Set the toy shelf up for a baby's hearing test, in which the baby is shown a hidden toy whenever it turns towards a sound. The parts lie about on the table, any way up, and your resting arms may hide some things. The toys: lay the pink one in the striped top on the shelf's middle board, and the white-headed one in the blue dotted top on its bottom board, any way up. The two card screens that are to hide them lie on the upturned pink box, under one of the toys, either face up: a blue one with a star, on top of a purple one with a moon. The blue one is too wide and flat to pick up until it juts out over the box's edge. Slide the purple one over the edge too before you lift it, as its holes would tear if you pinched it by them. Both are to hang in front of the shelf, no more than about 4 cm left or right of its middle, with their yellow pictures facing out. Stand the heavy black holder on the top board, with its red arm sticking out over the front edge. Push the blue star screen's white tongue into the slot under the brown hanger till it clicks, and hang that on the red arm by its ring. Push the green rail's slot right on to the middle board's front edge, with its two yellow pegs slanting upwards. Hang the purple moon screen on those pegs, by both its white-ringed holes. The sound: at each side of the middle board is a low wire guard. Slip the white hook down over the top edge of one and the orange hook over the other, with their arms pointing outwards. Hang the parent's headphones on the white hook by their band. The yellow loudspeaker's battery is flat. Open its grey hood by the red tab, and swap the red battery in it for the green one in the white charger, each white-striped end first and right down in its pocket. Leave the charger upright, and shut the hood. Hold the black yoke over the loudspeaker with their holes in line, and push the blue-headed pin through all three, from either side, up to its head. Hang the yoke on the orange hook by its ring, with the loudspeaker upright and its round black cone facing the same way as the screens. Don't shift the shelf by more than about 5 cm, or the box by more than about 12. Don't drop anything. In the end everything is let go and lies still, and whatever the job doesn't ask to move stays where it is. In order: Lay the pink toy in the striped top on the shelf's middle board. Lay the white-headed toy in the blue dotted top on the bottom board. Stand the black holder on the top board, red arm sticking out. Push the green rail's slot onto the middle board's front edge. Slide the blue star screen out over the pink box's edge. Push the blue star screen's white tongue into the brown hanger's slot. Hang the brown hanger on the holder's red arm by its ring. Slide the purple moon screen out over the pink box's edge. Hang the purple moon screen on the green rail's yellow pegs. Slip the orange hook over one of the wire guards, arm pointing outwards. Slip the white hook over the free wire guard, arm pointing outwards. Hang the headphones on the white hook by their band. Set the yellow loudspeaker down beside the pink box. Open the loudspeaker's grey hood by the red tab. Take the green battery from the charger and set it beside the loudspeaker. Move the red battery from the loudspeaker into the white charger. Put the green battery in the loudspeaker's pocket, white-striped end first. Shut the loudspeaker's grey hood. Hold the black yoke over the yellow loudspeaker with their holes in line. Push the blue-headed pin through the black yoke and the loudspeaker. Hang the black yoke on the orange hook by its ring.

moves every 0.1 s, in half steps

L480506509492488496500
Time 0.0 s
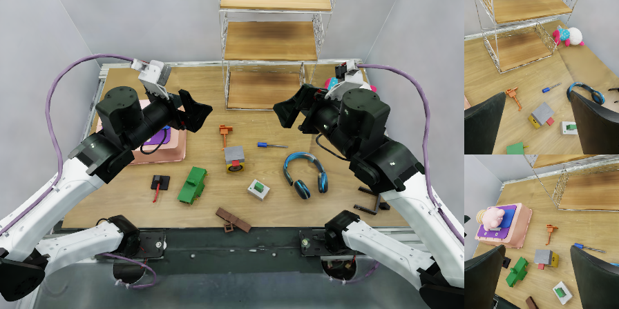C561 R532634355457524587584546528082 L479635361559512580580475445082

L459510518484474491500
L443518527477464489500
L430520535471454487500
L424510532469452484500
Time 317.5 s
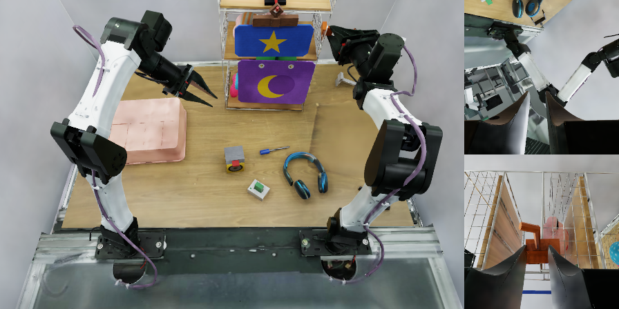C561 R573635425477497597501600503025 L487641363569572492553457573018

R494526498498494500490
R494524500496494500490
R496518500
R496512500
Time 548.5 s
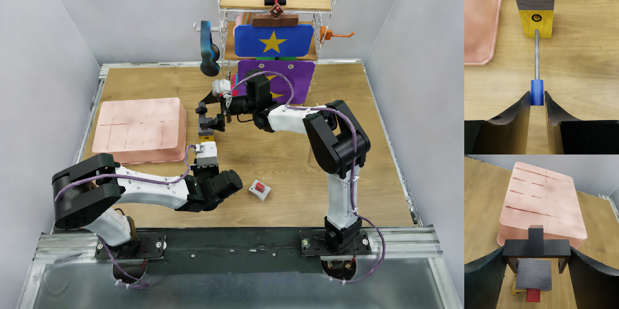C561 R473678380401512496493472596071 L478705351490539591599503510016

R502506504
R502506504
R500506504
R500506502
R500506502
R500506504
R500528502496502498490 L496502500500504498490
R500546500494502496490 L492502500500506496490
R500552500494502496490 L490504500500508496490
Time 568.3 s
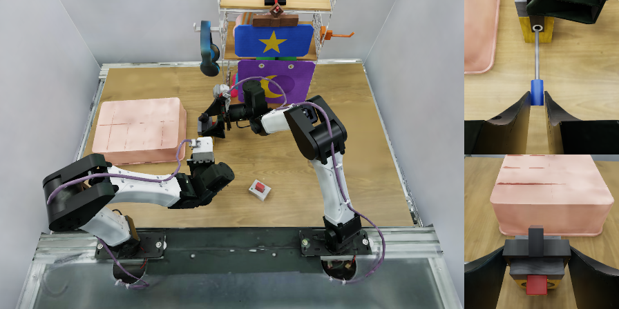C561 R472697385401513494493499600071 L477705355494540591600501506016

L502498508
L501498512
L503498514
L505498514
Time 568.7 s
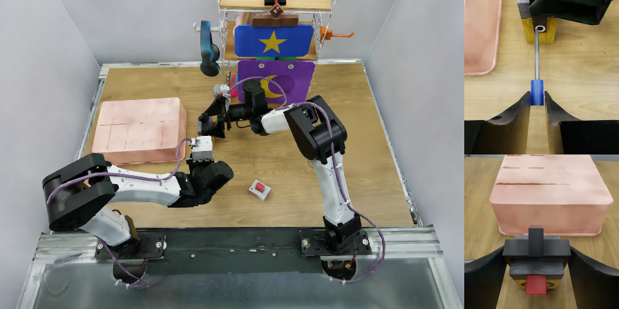C561 R472697385401513494494499600071 L476705356493541591600503506016

L507496516
L507496518
L509496518
R500500494 L509496516
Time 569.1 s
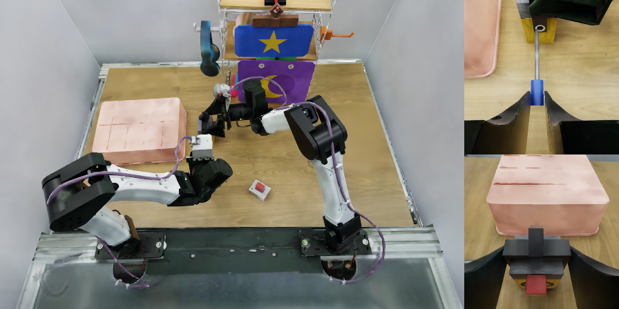C561 R473697386401513495495498600071 L476705357494542591600503506016

R498500492 L507496514
R498500492 L507496512
R498500492 L507496512504498496490
R498500492 L508496510504498496490
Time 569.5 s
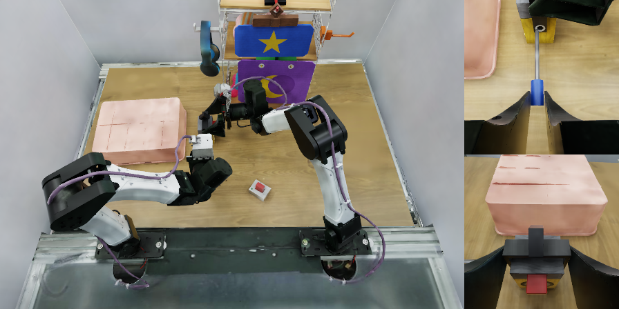C561 R473697386401513496495497600071 L476705357494541591600503505016

R496500490 L508496510
R497500488 L506496508
R495502488496496500490 L504494506
R495500488494496500490 L504492504
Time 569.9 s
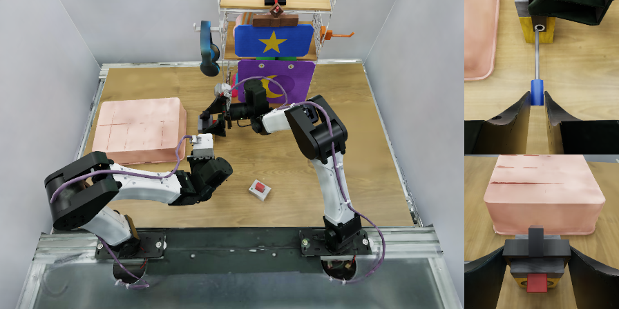C561 R473697387401513497496497600071 L476706358494541591600503505016

R495500486494496500490 L504492504
R495500488494496500490 L504492504
R497500488494496500490 L504492504
R497500488494496500490 L504494504
R497500488494496500490 L504494504
R497502488494496500490 L504494504
R497502488494496500490 L504494504
R497502488494496500490 L504494504
R497502488494496500490 L504494494
R497502488494496500490 L507492486
R497502488494496500490 L505494486
R497502488496496500490 L505494482
R497502488 L505494476
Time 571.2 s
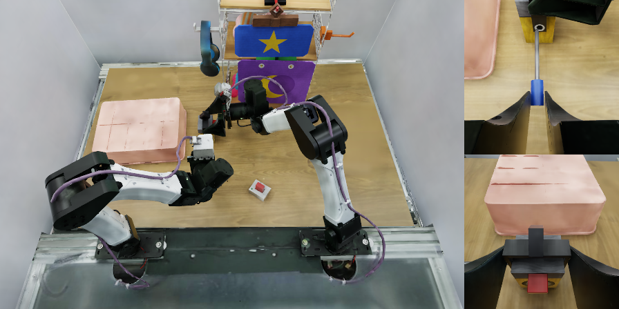C561 R473696387401513496496499600071 L476706357493540591600503506016

R496502490 L505494476
R496502492 L503494472
R498502496 L501494472
L501494472
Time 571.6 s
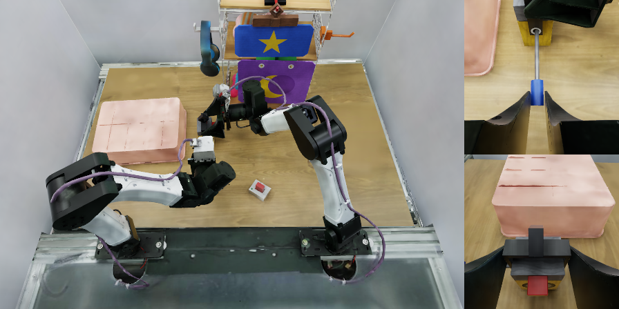C561 R472696384401512493493500600071 L477705356493539592600501507016

R504502506 L497500474
R509502522504510500490 L499502474
R513502531506514500490 L501500478496506500490
R512502533506514500490 L501500478496506500490
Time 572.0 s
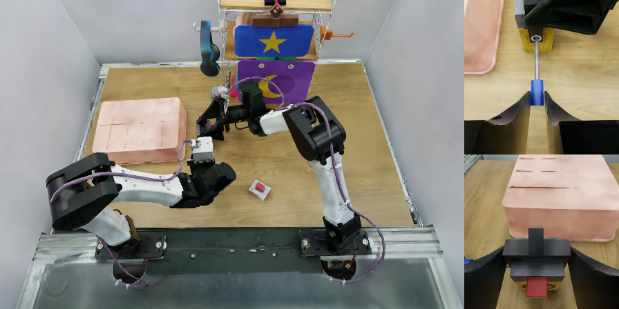C561 R471696381401512488488502599071 L476705356491539592600501509016

R513502531506514500490 L501500478496506502490
R509502528506514500490 L501500478496506502490
R507502524506512500490 L501500480496506502490
R507502522506510500490 L501502484
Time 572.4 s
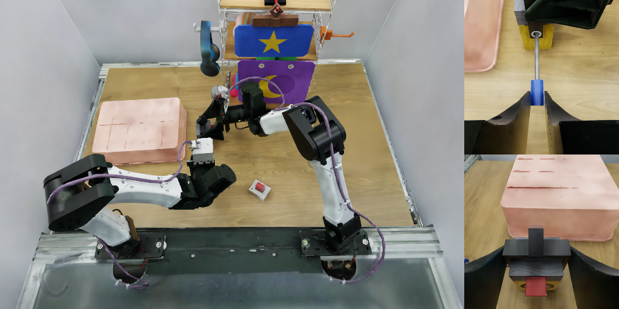C561 R471696382401512489489502599071 L476704354492539592600502508016

R507502518506508500490 L500504490
R505502514504506498490 L500506494
R502502504 L494512498
L492514500
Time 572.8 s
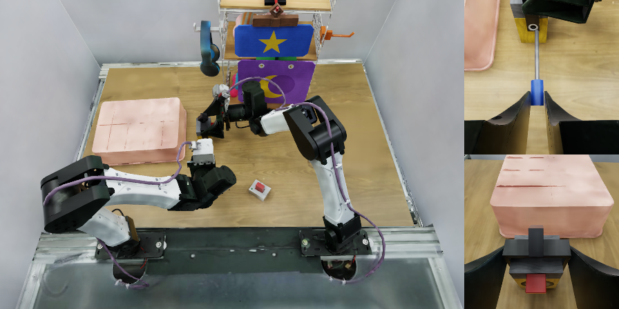C561 R472696385401512494494499600071 L478703353494539592600500506016

L492514500
R500502496 L492512500
R500502496 L494512498
R500500496 L494510500
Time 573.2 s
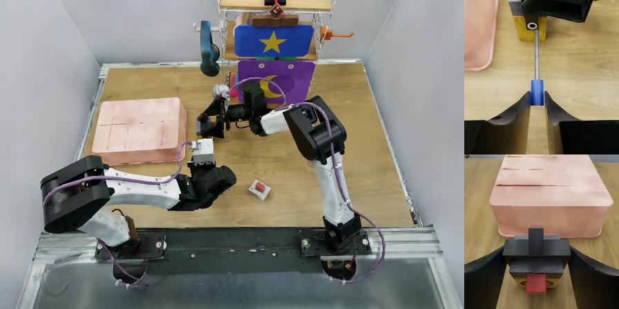C561 R472697385401512495494499600071 L478703353495540592600500506016

R500500496 L492510500
R500498496 L494510500
R498496496 L494506500
R498496496 L496504500
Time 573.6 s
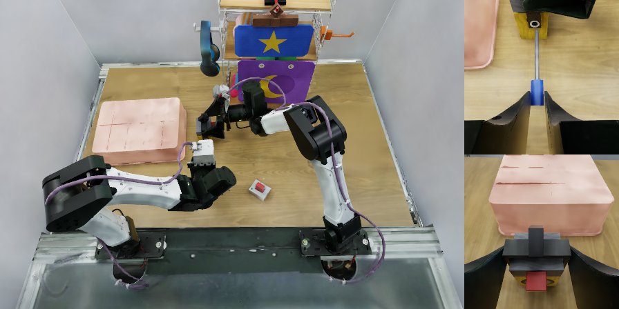C561 R472697385401513494494500600071 L477705352494540591600501506016

R498494496
R498494496
R498494498
R498494498
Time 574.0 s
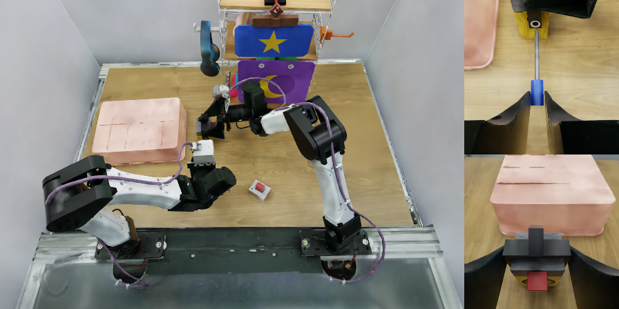C561 R472697384401513494494500600071 L477705352494540591600502506016

R498494498
R494494498 L496500504
R492492498 L494504508498498500490
R492492498 L492506508
R494492500 L492506508
R494492500 L496504504
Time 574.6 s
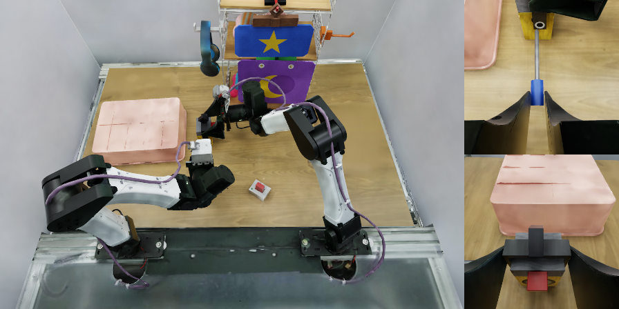C561 R472697384401513494494500600071 L476706353493541591600501507016

R494492500
R494492500
R496494502 L504498502
R498496502
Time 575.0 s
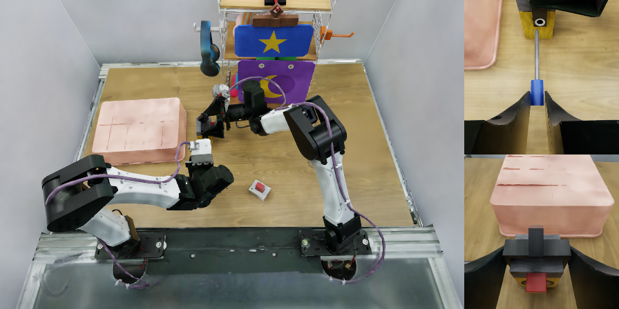C561 R472696385401513494493499600071 L475706353493541591600502507016

hold
hold
hold
R498500500 L502494504
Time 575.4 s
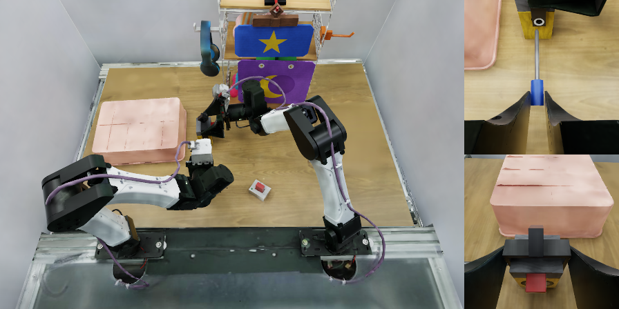C561 R472696385401513494494499600071 L476706354493541591600502506016

R496500500 L502490506504502500490
R496500500 L502490506
R496500502 L504490504
R496500500 L502492502
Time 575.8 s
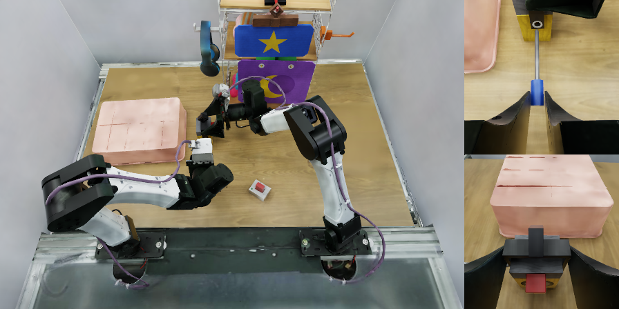C561 R472696385401513494494499600071 L476706354494540591600502505016

R496500500 L500494502
L500494502
L500494500
L498496500
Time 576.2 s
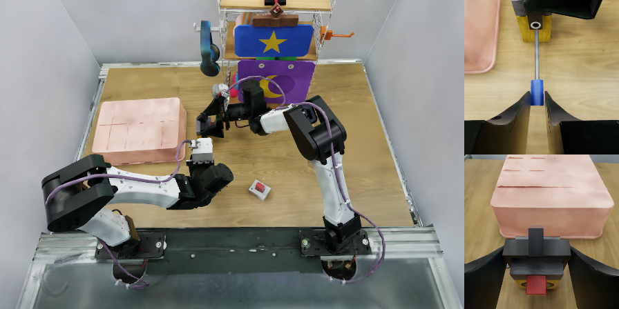C561 R471696385401512493493499600071 L476705354494540591600502505016

L498496500
L498496500
L500494500
L500496500
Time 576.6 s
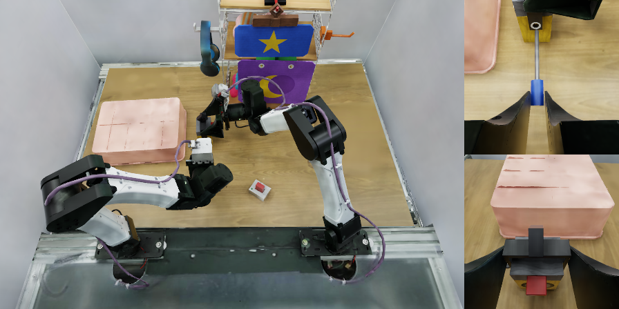C561 R471696385401513494493499600071 L476705354494540591600502505016

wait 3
L498500502498498500490
L498502502496498498490
hold
hold
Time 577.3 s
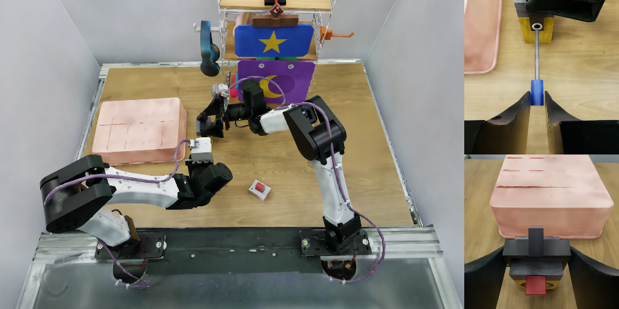C561 R471696385401513494494499600071 L475705355494540591600502506016

L500502504
L502500506
L504498510
L505498512
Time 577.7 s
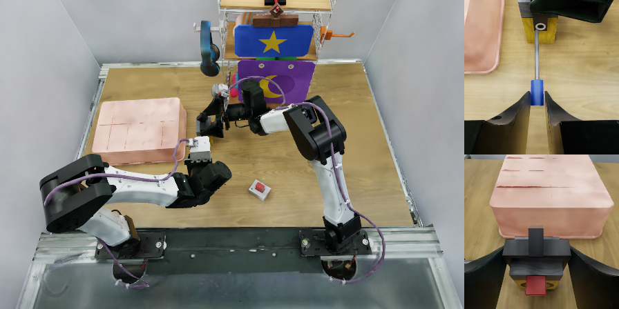C561 R471696385401513494494499600071 L474706355493541591600502507016

L507496512
L509496514
L511494517
L511492519
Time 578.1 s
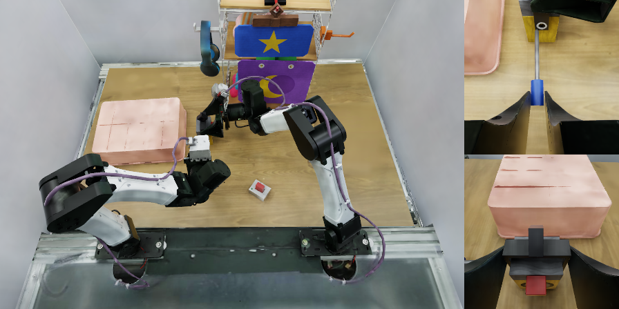C561 R471696385401513495495499600071 L474706356493542590600502507016

L511492517
R500502494 L511492515
R500502494 L513492513
R500500494 L513492513
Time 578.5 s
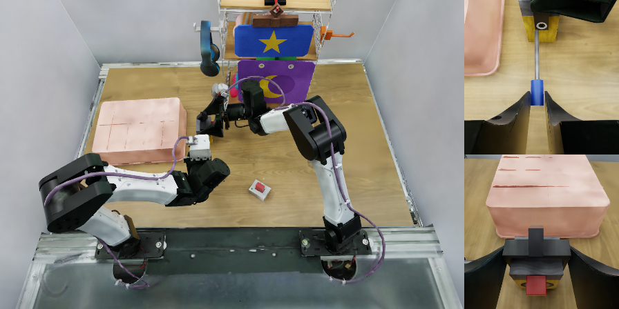C561 R471696386401513496496499600071 L474706356493543590600503506016

R500500494 L513492513
R500500494 L513492513
R500502492 L513494511
R498502490 L512494509
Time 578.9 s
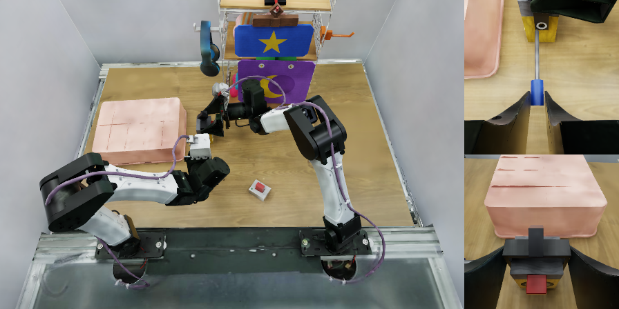C561 R472696387401513497496498600071 L474706357493542590600503506016

R499502488 L510494506
R497504488 L510492504
R497502488 L508492504
R497502488 L508492504
R495504486 L508494502
R495504486 L508494502
R497504488 L506494502
R497504488 L506494502
